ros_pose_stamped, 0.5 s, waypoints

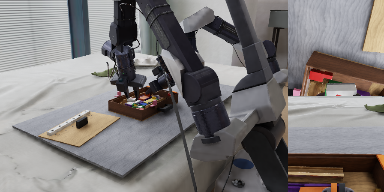R 381 -26 63, 79 -4 -61, -5 -100 0, 16. L 330 167 105, 11 -37 -92, 96 27 0, 29. Camera -256 941 436, 54 -78 -32, -82 -57 0
right_pose: {position: {x: 0.3806, y: -0.0262, z: 0.0626}, orientation: {x: 0.896, y: -0.023, z: 0.444, w: 0.012}}
right_gripper: {position: 0.0156}
left_pose: {position: {x: 0.3296, y: 0.1674, z: 0.1055}, orientation: {x: 0.592, y: 0.782, z: -0.117, w: 0.157}}
left_gripper: {position: 0.0288}

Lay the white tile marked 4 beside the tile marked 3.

right_pose: {position: {x: 0.3808, y: -0.0261, z: 0.0629}, orientation: {x: 0.896, y: -0.024, z: 0.444, w: 0.012}}
right_gripper: {position: 0.0000}
left_pose: {position: {x: 0.3607, y: 0.0958, z: 0.1040}, orientation: {x: 0.655, y: 0.729, z: -0.134, w: 0.147}}
left_gripper: {position: 0.0002}
